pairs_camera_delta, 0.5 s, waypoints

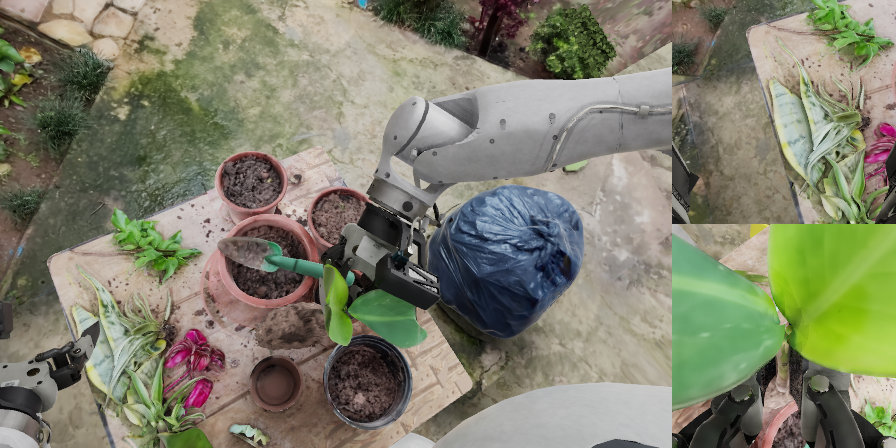R -5 112 607, -48 87 6, -84 -45 -31, 7. L -372 139 613, -26 -47 84, 97 -14 22, 121. Camera 890, 15 -44 -89

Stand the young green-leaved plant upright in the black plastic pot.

R: position x=+93 y=+49 z=+6 rotation rx=-1.2 ry=-2.7 rz=-11.0 grip=-4
